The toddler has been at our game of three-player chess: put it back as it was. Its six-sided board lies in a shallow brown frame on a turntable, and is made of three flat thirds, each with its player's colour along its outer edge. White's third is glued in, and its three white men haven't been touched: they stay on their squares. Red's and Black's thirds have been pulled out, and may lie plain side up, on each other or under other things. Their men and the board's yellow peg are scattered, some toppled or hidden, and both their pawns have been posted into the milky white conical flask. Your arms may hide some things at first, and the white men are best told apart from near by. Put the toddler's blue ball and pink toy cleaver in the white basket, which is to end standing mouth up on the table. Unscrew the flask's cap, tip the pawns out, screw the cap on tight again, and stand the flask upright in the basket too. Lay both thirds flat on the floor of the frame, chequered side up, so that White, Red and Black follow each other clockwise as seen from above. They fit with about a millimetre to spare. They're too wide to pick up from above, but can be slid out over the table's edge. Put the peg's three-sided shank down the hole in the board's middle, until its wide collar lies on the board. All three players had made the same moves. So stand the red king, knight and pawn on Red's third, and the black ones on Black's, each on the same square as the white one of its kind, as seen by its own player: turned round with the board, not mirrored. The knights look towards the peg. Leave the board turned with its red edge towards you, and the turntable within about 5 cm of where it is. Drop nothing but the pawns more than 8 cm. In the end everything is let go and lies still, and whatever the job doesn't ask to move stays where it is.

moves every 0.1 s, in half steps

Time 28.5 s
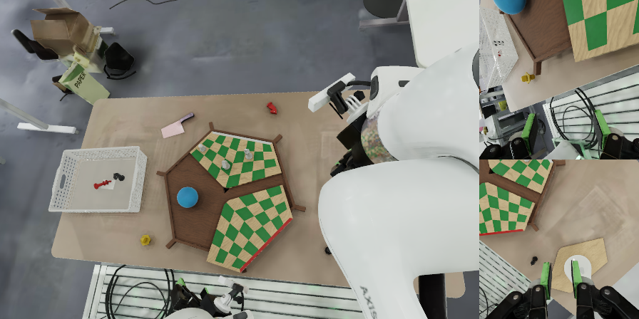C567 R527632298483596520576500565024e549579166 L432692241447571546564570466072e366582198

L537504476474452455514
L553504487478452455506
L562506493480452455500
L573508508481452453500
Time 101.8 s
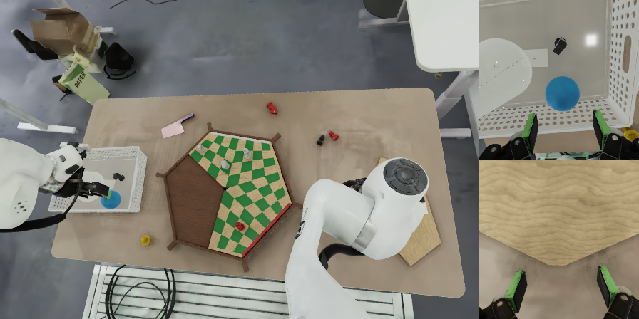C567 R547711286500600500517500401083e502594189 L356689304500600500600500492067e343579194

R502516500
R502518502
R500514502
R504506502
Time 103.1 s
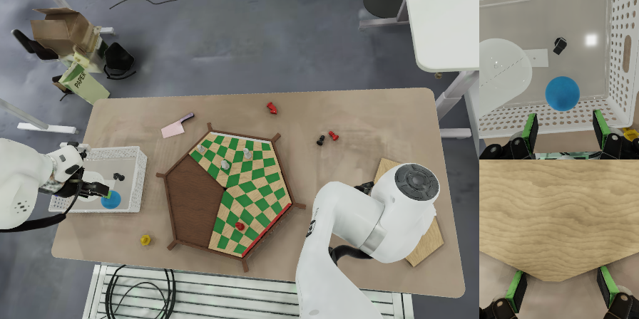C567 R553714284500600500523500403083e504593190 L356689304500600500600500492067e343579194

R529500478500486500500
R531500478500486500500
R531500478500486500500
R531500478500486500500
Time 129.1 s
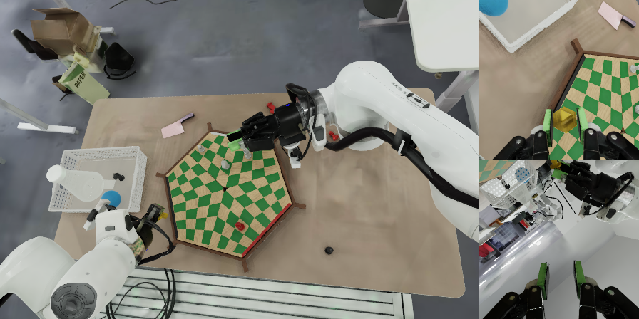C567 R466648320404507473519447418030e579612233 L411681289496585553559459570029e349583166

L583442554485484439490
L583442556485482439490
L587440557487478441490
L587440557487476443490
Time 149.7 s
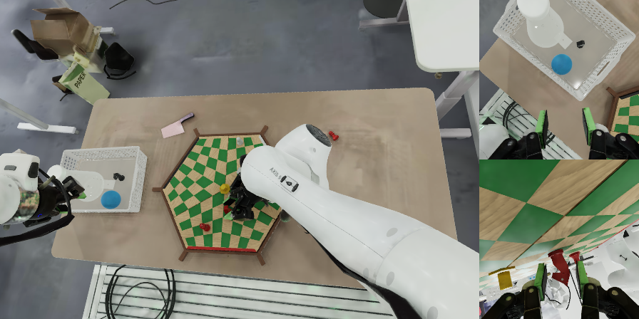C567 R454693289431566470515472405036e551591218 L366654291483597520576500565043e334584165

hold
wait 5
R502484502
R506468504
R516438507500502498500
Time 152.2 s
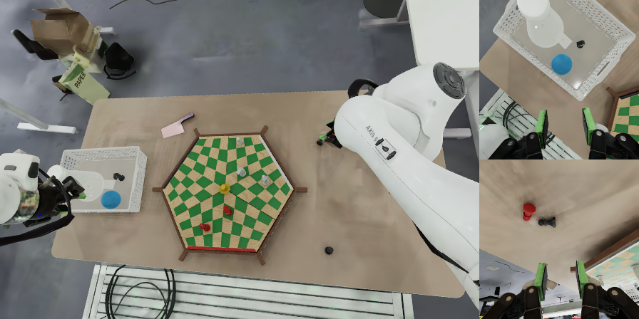C567 R529686340458588521448496415035e559589214 L366654291483597520576500565043e334584165

R588560535505518488500e509516526
R553556521504512492500e503514524
R525540513502506496500
R504516504
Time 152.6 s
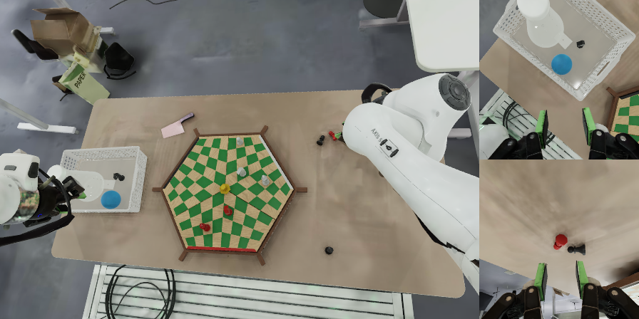C567 R539696344464590525442500419035e561592218 L366654291483597520576500565043e334584165

R504506502
hold
hold
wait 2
R498500500502490498500
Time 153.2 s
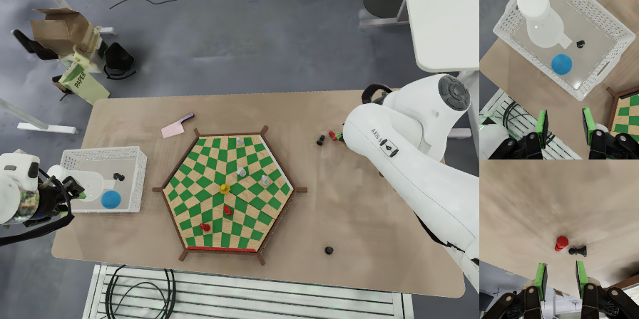C567 R539696344464590525443500418035e561592218 L366654291483597520576500565043e334584165

R496500500502480496500
R488502503504458494500
R486504505506440492500
R484504507506434492500
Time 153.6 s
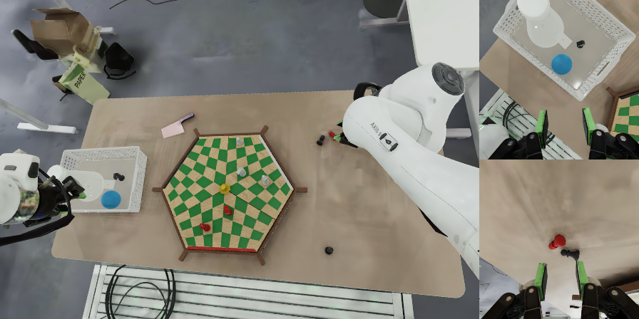C567 R537697344463591516474506404035e563595222 L366654291483597520576500565043e334584165

R484502507506432492500
R480500507503430490500
R480502507503430490500
R480504507501428490500
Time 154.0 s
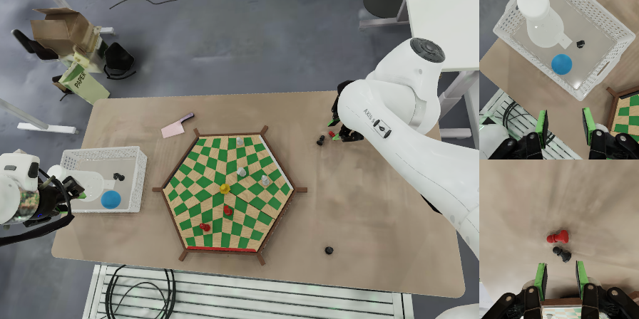C567 R533698345465594502520510402035e565601229 L366654291483597520576500565043e334584165

R482504507501430490500
R482502509499430490500
R480502509497430490500
R482502507493432490500e461562554
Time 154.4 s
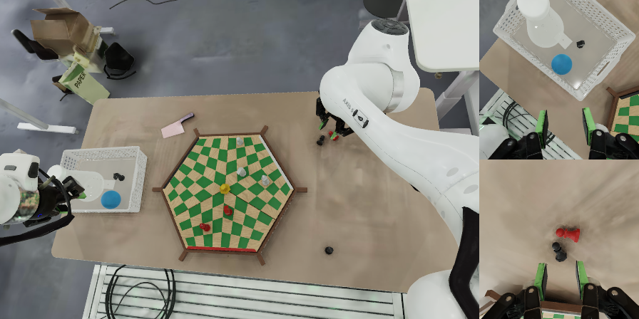C567 R529699345475596486567507426035e563611238 L366654291483597520576500565043e334584165

R482500509493436490500e451566553
R488498507494456492500
R494498506496474494500
R504500502498488500500
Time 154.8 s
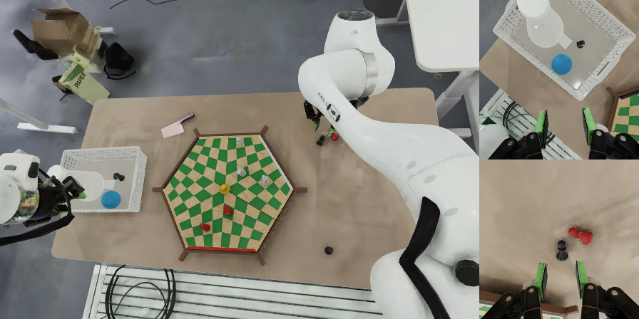C567 R526699346487596476588500453035e555622246 L366654291483597520576500565043e334584165

hold
hold
hold
R498510496500502500500
R498522492500504500500
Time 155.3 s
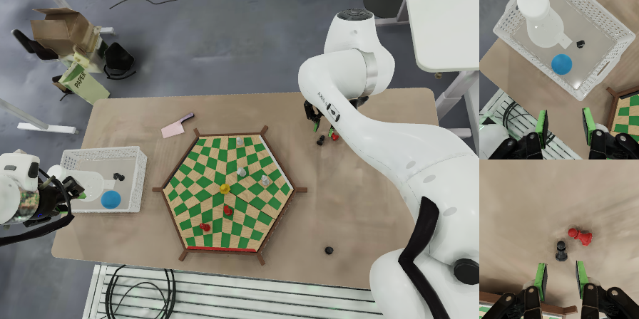C567 R527699346488596476589500454035e555622247 L366654291483597520576500565043e334584165

R497540490500506500500
R497550488500508502500
R496542492
R498528496
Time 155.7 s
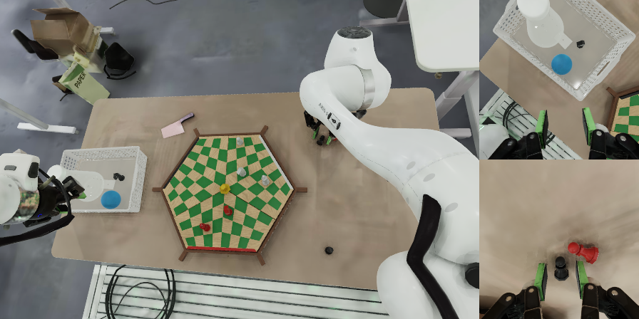C567 R526709344486596476587500450035e557621246 L366654291483597520576500565043e334584165

R498508498500500500465
R498504500500500498465
R500502500500500498469
R500502500500500500478
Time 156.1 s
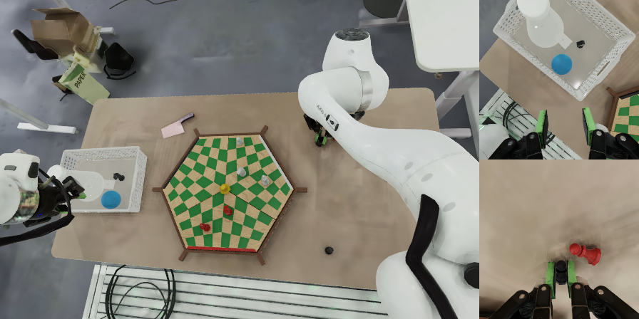C567 R525710344486596476587500450013e557621246 L366654291483597520576500565043e334584165

R502502502500500500488
R502502502500500500488
R500502500500500500488
R500502500
R500484500 L498508506496506500500
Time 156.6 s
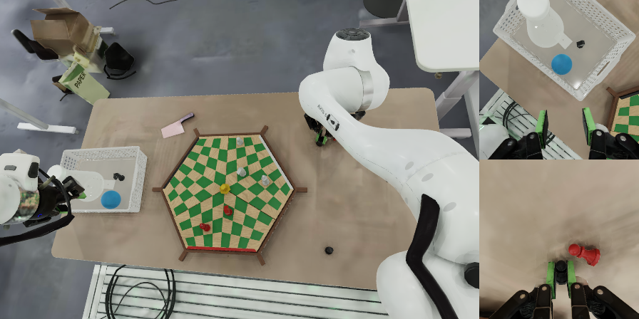C567 R526710344486596476587500450012e557621246 L366654291483597520576500565043e334584165

R500468500 L497514512492514502500
R492436494500498492490 L494530530482532503500
R481418489501498486490 L494540542476546503500
R451422477506498460490 L491552553470552502500
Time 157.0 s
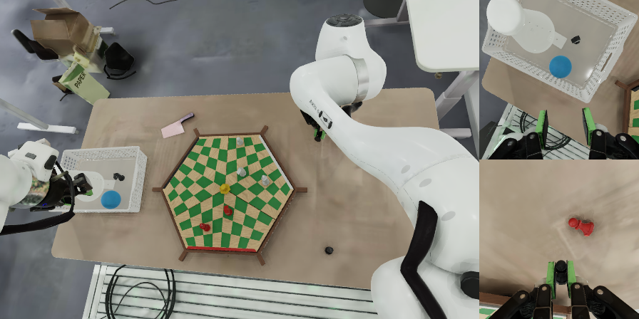C567 R524699343491597476587496451012e554618244 L365660296484598512588509546043e335581175

R432438468511496439490 L493554554470554502500
R412458467522492433490 L491552555470556502492
R416466475533492438490 L491552555470556502492
R427476482541488446490 L491552555470556500494
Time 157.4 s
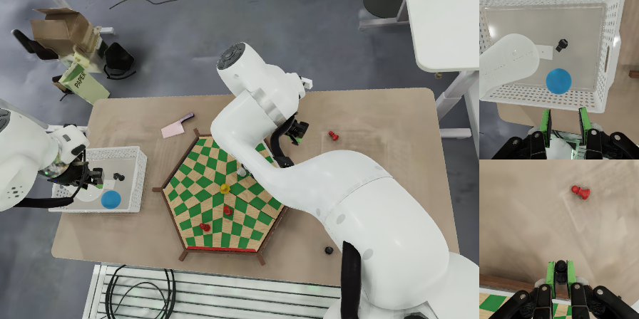C567 R505687337539592496579464451012e534609236 L363674308484599495599516497034e342580199

R413480485547484449490 L491552557470558498500
R393484482552480461490 L491552557470558496500
R391484480554478469490 L491552557470556496500
R395488480553474479490e453472444 L491550555472552496500
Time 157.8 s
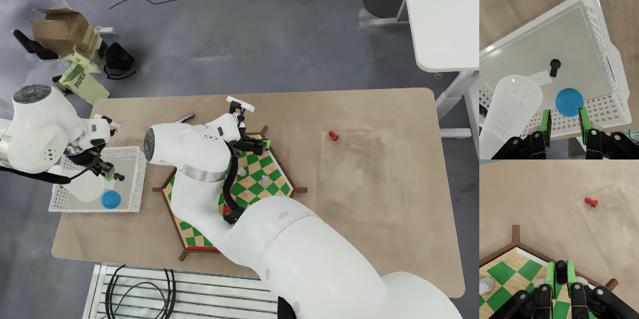C567 R482684333559573535577462449012e521603226 L361686319480596481588508453034e351584220

R391492476551472483490e451482451 L491548553474550495500
R388496468548472491490 L494530536482534497500
R390492466546472495490 L497518524490520497500
R394498462540470502490 L500502508496510498500
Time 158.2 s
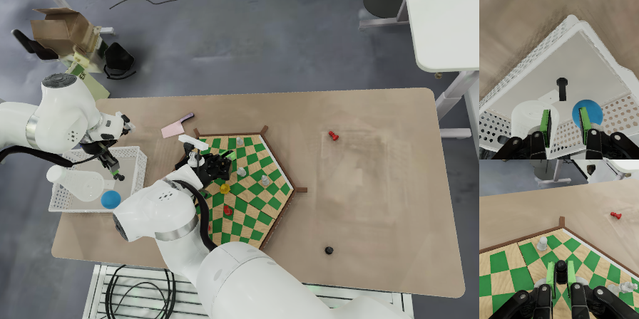C567 R461683328554554565584472454012e513601218 L360692326477594474576501435034e355590232

R393498456536468504490
R395500446532468508490
R397500442533468510490
R400504435529468510490
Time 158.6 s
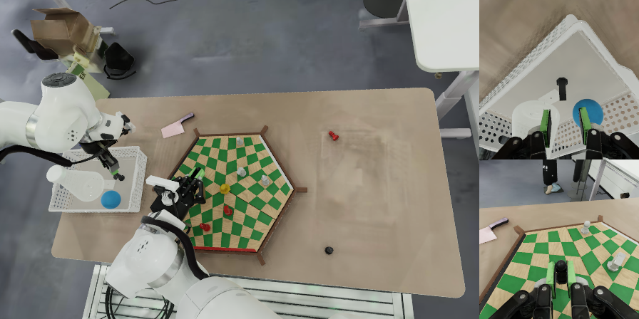C567 R434683315531535588595488472012e508600212 L360692326477594474575500434034e355591232

R404508433525468511490
R410512431521468513490
R416518432519470513490
R447522453513480509490
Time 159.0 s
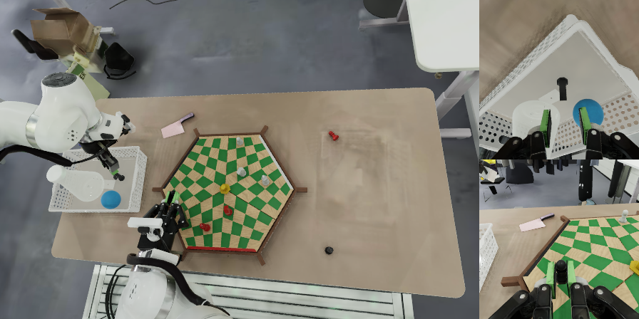C567 R416687300508524597600498492012e504600208 L360692326477594474575500434034e355591232

R471522474506488506490
R492510494
R498502498
hold
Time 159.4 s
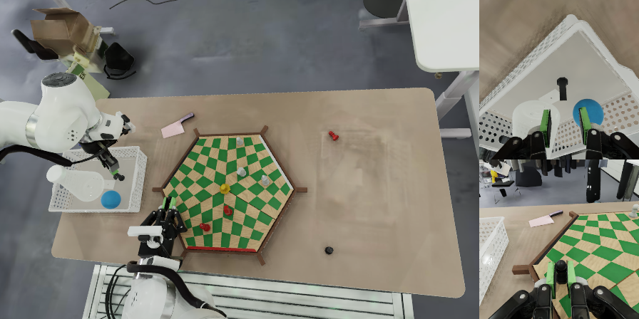C567 R414689299504522597600500496012e503601208 L360692326477594474575500434034e355591232

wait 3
R500512500
R502528502
R500534504
R500526504
